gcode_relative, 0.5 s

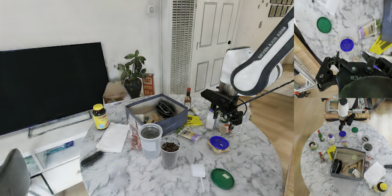R 407 -50 148, -1 -2 -100, 92 -40 0, 89. Camera 247 571 577, 66 -60 -45, -69 -72 -5

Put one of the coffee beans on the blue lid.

G91 G1 X0.0 Y0.0 Z0.0 A0.0 B0.0 C0.0 S88.3
